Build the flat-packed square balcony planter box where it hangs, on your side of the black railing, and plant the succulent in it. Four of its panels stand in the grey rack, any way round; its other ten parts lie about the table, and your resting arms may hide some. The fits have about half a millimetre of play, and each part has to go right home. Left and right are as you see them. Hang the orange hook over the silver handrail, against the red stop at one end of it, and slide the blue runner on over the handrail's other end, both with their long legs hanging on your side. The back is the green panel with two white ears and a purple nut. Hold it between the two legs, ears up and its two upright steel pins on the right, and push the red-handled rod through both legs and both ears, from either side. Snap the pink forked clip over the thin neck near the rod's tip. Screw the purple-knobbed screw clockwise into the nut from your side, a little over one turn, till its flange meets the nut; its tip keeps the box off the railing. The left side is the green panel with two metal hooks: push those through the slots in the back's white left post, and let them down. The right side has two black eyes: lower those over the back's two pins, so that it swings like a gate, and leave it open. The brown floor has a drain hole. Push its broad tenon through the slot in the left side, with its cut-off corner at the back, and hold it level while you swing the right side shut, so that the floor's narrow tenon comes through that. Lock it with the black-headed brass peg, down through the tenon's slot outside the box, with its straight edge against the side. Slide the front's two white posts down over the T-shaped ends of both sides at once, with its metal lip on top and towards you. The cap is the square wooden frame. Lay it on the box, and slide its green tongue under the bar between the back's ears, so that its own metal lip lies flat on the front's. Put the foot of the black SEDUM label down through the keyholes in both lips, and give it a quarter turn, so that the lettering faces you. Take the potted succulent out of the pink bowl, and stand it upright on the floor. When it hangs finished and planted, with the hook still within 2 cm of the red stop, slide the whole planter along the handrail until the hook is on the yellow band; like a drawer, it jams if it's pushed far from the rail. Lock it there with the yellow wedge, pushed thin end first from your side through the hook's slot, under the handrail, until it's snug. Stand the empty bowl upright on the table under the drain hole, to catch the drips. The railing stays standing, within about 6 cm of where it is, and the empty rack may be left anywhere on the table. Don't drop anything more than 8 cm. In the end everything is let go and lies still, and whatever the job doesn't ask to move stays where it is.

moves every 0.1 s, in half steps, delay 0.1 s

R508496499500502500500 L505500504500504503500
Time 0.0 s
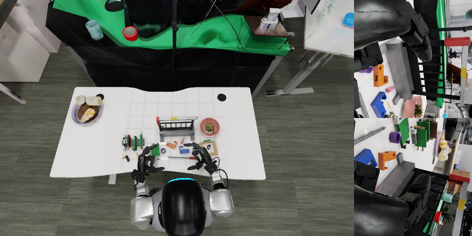C564 R506737305401503484484462591103e548725253 L470733310595481525530532410100e460724241

R517494498500504500500 L508500506501506506500
R541480498502510501500 L517500514500514516500
R559466498502516501500 L523500522499520520500
R573458496503518500500 L529502527500524528493
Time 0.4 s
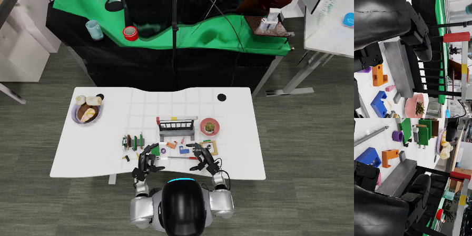C564 R510736304401504487486463592103e550724251 L472733312597486520524534409100e459724243

R573454496503518500500 L532500530500526531493
R558460499503516500500 L532504530500526537492
R540468499502512501500 L530504530499524538494
R520480504502506501500 L530506530499522538493
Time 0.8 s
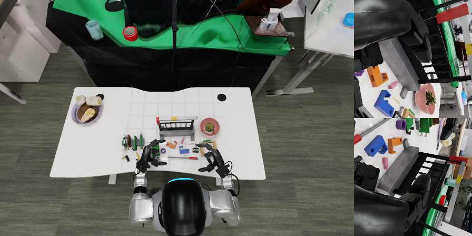C564 R521731303400505496494463593103e555721245 L478733317600505504502536407094e456724249

R512490505 L527506530499520538495
R507494504 L528506532501518540494
R506496502 L531508531499516541495
R506496502 L542508530499516541493
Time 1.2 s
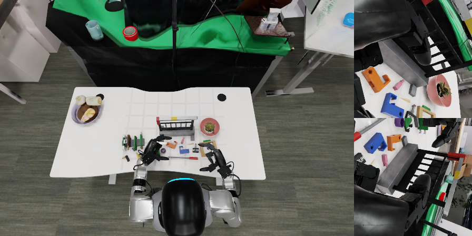C564 R522729303400505497495463593103e556721244 L484734323596527491482534408088e453723256

R504496501 L549510528499516541494
R504496501 L564508520500518537491
L575506513500518534493
L562502510502514525495
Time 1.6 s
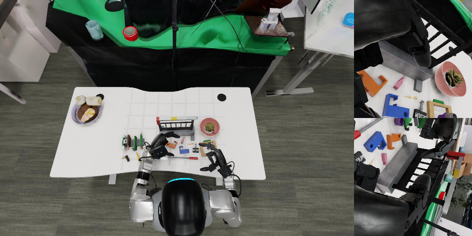C564 R523729303400505498496463593103e556721244 L494735327585548481465527410080e455721264

L563502506505514528494
L568504502508518530495
L551502504506512524500
L539508504508510525495
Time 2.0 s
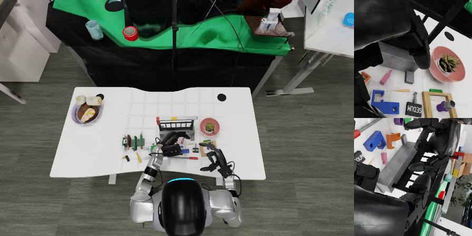C564 R523729303400505498496463593103e556720244 L506736327574562474452522415075e459720269

L536514504508510530495
L535520505512510539494
L525526508514508543495
L505532509512502544494
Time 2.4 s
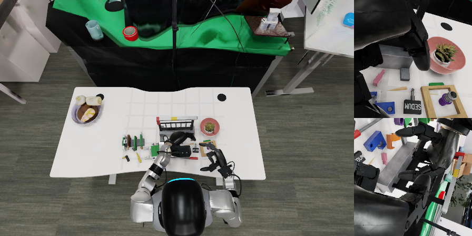C564 R523729303400505498496463593103e556720244 L513739327559576472442515420069e463719273

L497532513514500543500
L486532514517498543500
L480532517517496543500
L472528521519494542500
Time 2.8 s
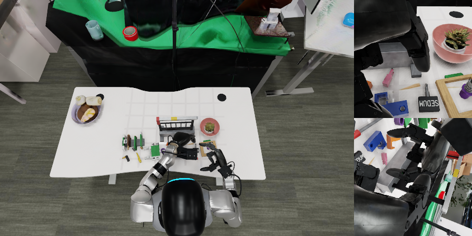C564 R523729303400505498496463593103e556720244 L513746327537590477439505421065e464718275

L465526523519492542500
L458522525521492541500
L453518528523490540500
L453512528525490536500
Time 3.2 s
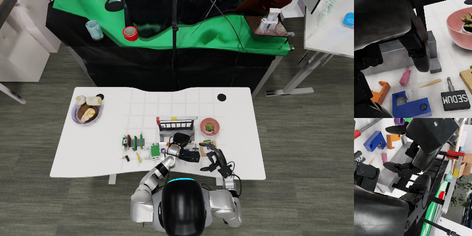C564 R523729303400505498496463593103e556720244 L508751328515598486441497420065e465718275

L457506527523492532500
L463500526519494527500
L468498523516494521500
L474494522517496517500
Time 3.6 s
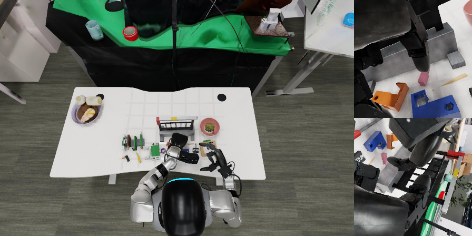C564 R523729303400505498496463593103e556720244 L502754330497600495444495418065e464718275

L478492520514496514500
L479492519513496513500
L482492519511496512500
L482490519512496510500
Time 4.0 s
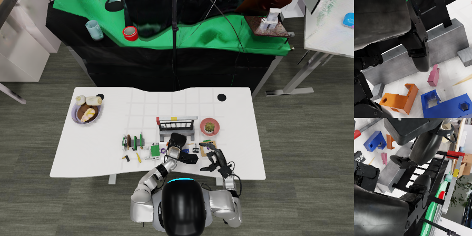C564 R523729303400505498496463593103e556720244 L499755332489599501445494417065e464718275

L482488519512496510500
L487488518510498506500
L493490515507498504500
L494490513506498502500
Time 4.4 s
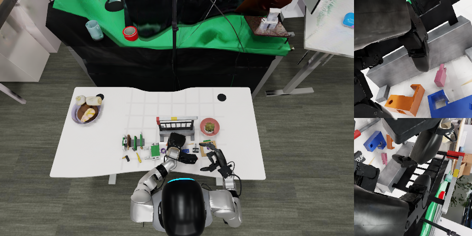C564 R523729303400505498496463593103e556720244 L497755332485599504446495416065e464718275

L497488513506498502500
L497488513507498501500
L497488513506498499500
L499490510
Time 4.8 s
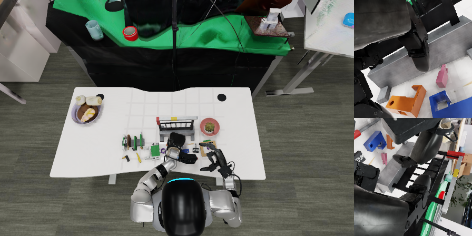C564 R523729303400505498496463593103e556720244 L496754333484599505446495416065e464717275

L499492507
L499496504
hold
hold
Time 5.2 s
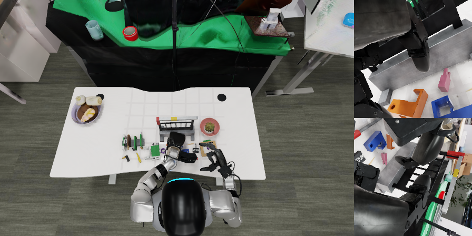C564 R523729303400505498496463593103e556720244 L496753334484599506447497416065e464717276

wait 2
L497510500500500500493
L496518502502498501493
L492532504499498502491
L492540501497498500494
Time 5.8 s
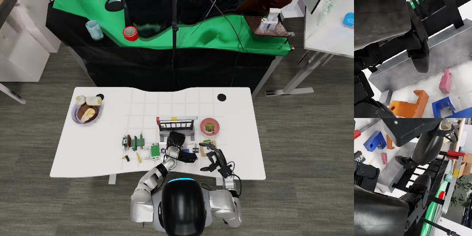C564 R523729303400505498496463593103e556720244 L496754335483598508447498415060e464717276

L490538499
L496528499
L497520497
L500514497
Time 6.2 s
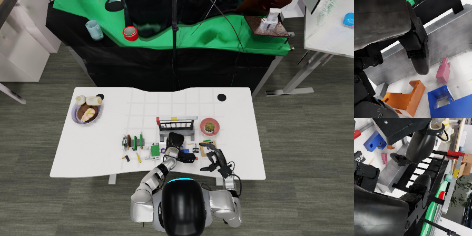C564 R523729303400505498496463593103e556720244 L494760335483598507447497415056e466717276

L500508497498498499474
L503506497498500499474
L501504498498500499481
L500504497497500500490
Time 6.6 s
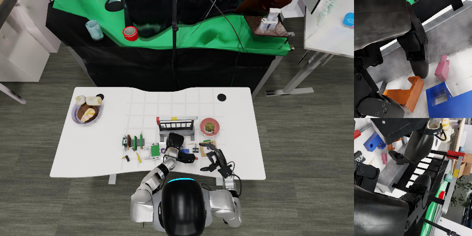C564 R523729303400505498496463593103e556720244 L494760335483598508447497415042e467717276

L501504496497500500490
L501504496497500500490
L501504496
L501504496
L501502496
L500502497
hold
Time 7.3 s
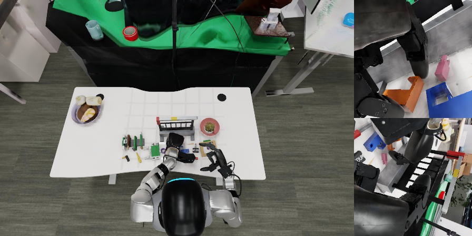C564 R523729303400505498496463593103e556720244 L494760335483598507447497415042e467717276

hold
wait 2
L501496498
L500488497
L500474500
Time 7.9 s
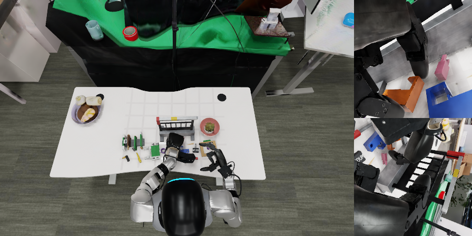C564 R523729303400505498496463593103e556720244 L494760335483598506447496415042e466717276

L500460503
L502458507506498499490
L502460507508500499490
L501472508508500499490
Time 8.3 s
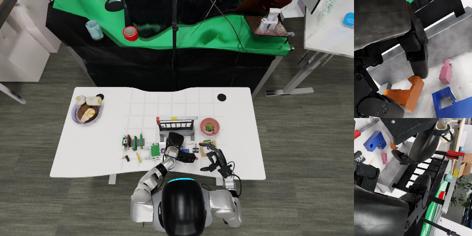C564 R523729303400505498496463593103e556720244 L495756334483599503447494415042e464717276

L498480509507500501490
L499490507
L498492509
L497490510507498501490
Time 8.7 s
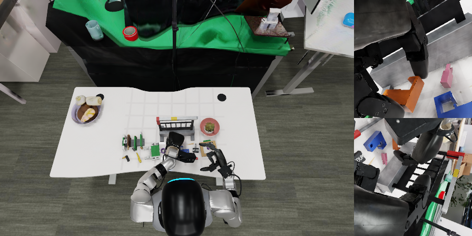C564 R523729303400505498496463593103e556720244 L495755334483599504447494415042e463717276

L497490510507498501490
L498492509
L499494507
L501496506
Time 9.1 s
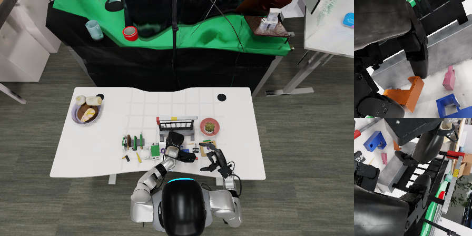C564 R523729303400505498496463593103e556720244 L494754334483598506448496415042e463717276

L500496503
hold
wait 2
L508492499498502499490
L514486499498506496490
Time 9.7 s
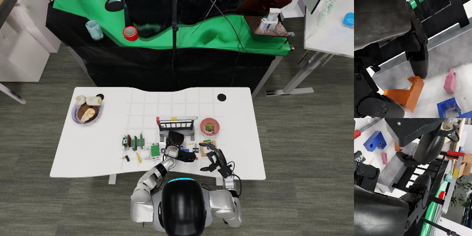C564 R523729303400505498496463593103e556720244 L494753335483598507448497415042e463717276

L532468493495514493490
L547456484492520491490
L546456463479524490490
L541466445469526490490
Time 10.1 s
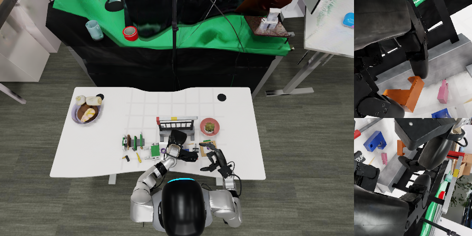C564 R523729303400505498496463593103e556720244 L500747334487599505442497419042e462716277

L519484437461520491490
L503496434457514493490
L483506439454506493490
L473510439452500491490
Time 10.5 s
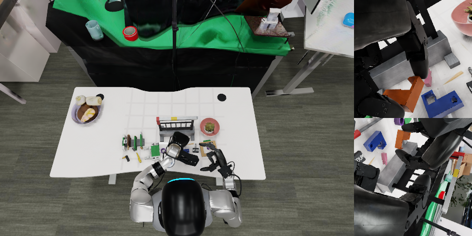C564 R523729303400505498496463593103e556720244 L502745325490598486434482427042e459715278

L468510442452496489490
L465508445452492489490
R491500505 L467502449455490486490
R484500510501498498500 L466498451454486483490
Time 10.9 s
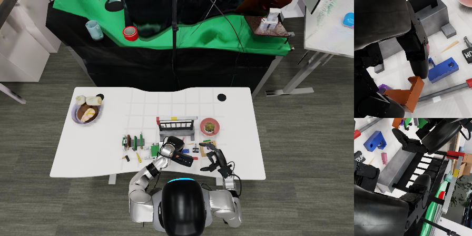C564 R523729303400505498496463593103e556721244 L495747317495591460435466432042e454716275

R460500523500492497500 L468490455457484480490
R441498534498488496500 L468484460460482477490
R425498537495486493500 L473478470469484474490
R421500535491488492500 L477476478475484474490
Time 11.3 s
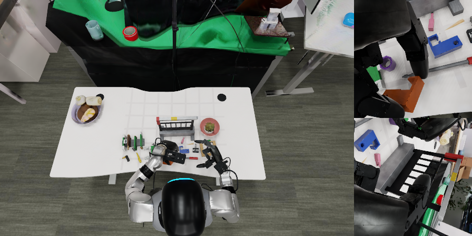C564 R516728308400506494492463592103e554722248 L489747310509579440438457434042e449716272

R423500530491488492500 L483474483479486475490
R420502527492490491500 L484470492483486473490
R418502523495490488500 L486466498489484473490
R418502520495490488500 L485464503493484471490
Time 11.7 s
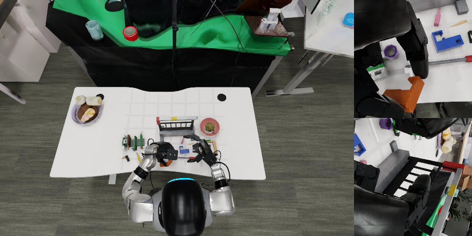C564 R504728313401510488485467593103e551724256 L485743308525571434438459433042e446716269

R418500517496492486500 L484452513500484466490
R413500516497492487500 L479442525505482463490
R431500510499494489500 L480432536516482462490
R451500506499494492500 L480430543522482464490
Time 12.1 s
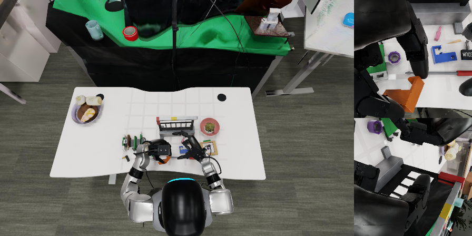C564 R491728317403516484480471593103e545725262 L481735312544566439439471426042e444716267

R473502501499496494500 L487452528516488474490
R482498500 L484454531518488479490
R489498501 L485446540524488478490
R492496501 L487456534519490480490
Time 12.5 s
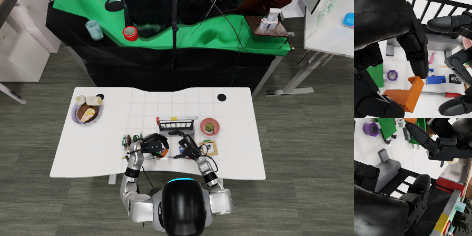C564 R488728317403519482478472593103e543725264 L478725318558565451443489419042e444715267

R492494501 L488454537519488480490
R490494499 L485450542522486477490
R493496499 L489456535518488481490
R496498499 L486456538516484477490
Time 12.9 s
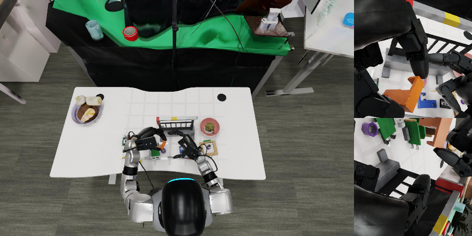C564 R487728317403519482477472593103e543725264 L476717325568564465449506414042e444714270

L486450545519480474490
L489460538515484479490
L488462539511482478490
L489460548509480471490
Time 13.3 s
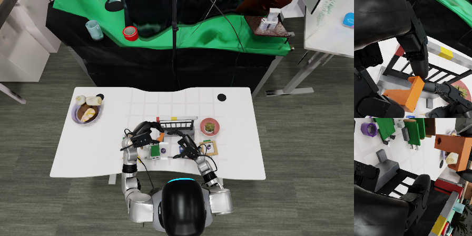C564 R487728317404519482477472593103e543725264 L473710331578559478460520411042e445714272

L491456558505474463490
L492464553500474463490
L495478535496482473490
L496486530494486476490
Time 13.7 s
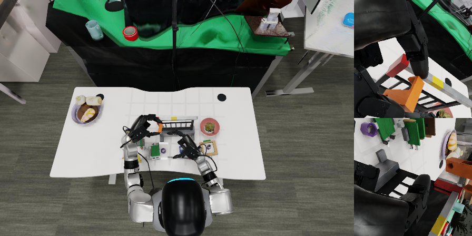C564 R486728317404519482477472593103e543725264 L472704340589545492478528407042e449713276

L500488528492488475490
L504488529492488475490
L503492518494492482490
L504494514494494485490
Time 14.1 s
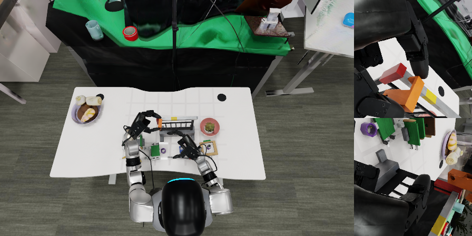C564 R486728317404519482477472593103e543725264 L471703345594533499489526404042e451712279

L507492514494496485490
L510492516493496484490
L508494515493496484490
L507496511495498488490
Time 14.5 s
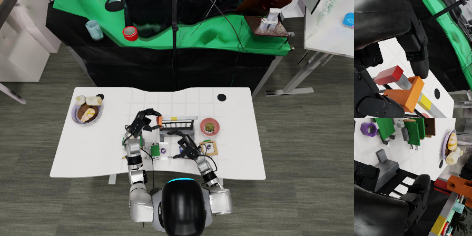C564 R486728317404519482477472593103e543725264 L472703347597526502496523403042e453712280

L508496509495498488490
L508494509495500488490
L508494506496500492490
L506494502
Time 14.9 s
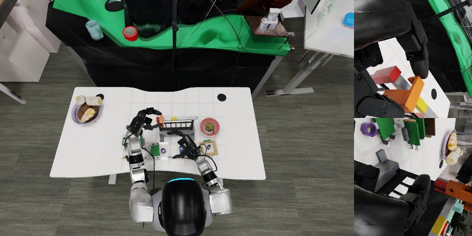C564 R486728317404519482477472593103e543725264 L472704349598520504500519402042e454712281

L506494499
L507494498
L507494498
L507492498
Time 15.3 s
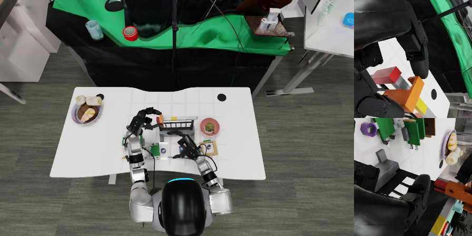C564 R486728317404519482477472593103e543725264 L472704349598519504501518402042e454712281

L506494499
L504496498
hold
hold
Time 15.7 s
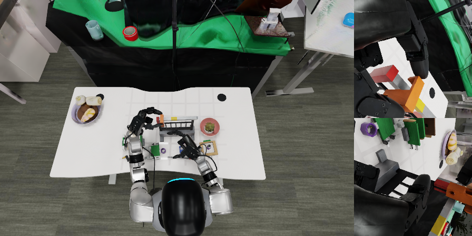C564 R486728317404519482477472593103e543725264 L473703349598518503499519402042e454711281

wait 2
L496506505
L495510506
L494514508
L492514509
